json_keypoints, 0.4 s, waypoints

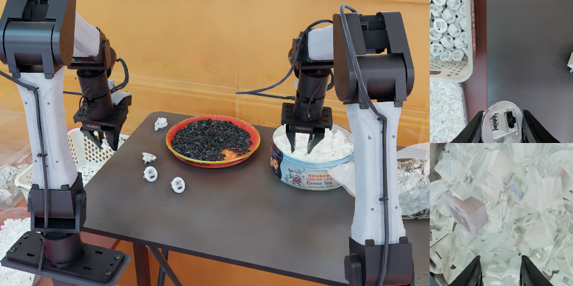R 394 -86 77, 13 8 -99, 18 -98 -6, 32. L 309 332 59, 17 1 -99, 4 -100 0, 31. Camera -563 -185 648, 82 25 -51, 29 -96 0
{"right": {"points": [377.7, -95.4, 195.3, 389.0, -60.2, 78.2, 398.1, -111.1, 75.2]}, "left": {"points": [289.0, 331.1, 177.7, 310.1, 306.9, 59.4, 307.9, 357.5, 59.5]}}

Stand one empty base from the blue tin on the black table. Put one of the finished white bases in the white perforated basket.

{"right": {"points": [379.9, -95.2, 214.3, 393.3, -64.3, 97.3, 400.7, -105.2, 94.8]}, "left": {"points": [325.3, 373.7, 183.1, 347.7, 362.7, 65.1, 346.5, 386.0, 65.0]}}
